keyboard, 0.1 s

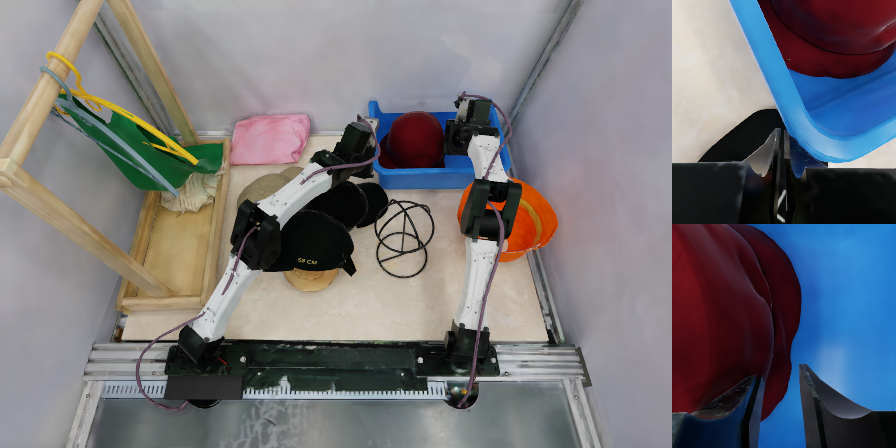R 338 913 798, -10 72 68, 99 12 2, 28. L 79 867 692, 44 61 66, 89 -19 -42, 0. Camera 983, -2 87 50, 100 2 0

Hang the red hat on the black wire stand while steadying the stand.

R> r3 s1 e2 j3 z30
